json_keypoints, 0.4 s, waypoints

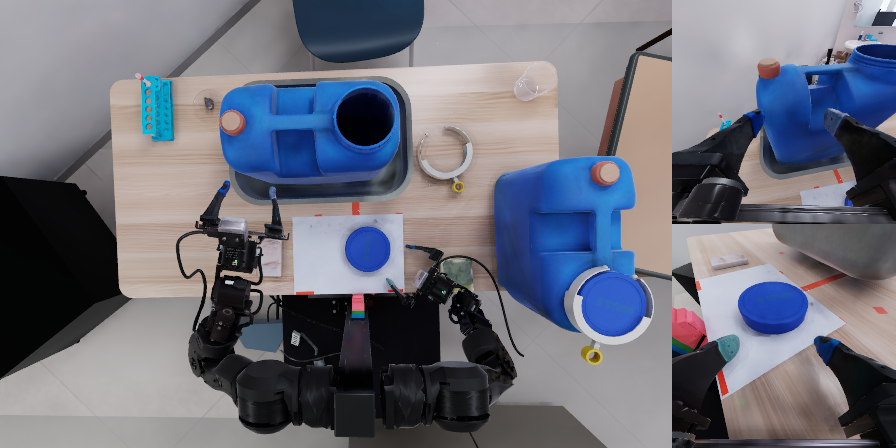R 168 -106 28, 50 79 -35, 85 -53 1, 93. L 356 191 406, 97 -15 -17, -16 -99 -5, 74. Camera 304 0 1214, -2 5 -100, -3 -100 -4
{"right": {"points": [109.0, -201.3, 70.3, 120.2, -76.2, 27.6, 216.5, -135.8, 28.7]}, "left": {"points": [239.3, 208.8, 426.3, 348.7, 144.7, 403.2, 363.7, 237.2, 408.0]}}

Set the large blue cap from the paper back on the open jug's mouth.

{"right": {"points": [108.9, -201.4, 70.3, 119.9, -76.1, 27.4, 217.0, -136.3, 28.6]}, "left": {"points": [191.3, 189.2, 294.2, 272.9, 94.5, 262.6, 317.3, 177.3, 269.7]}}
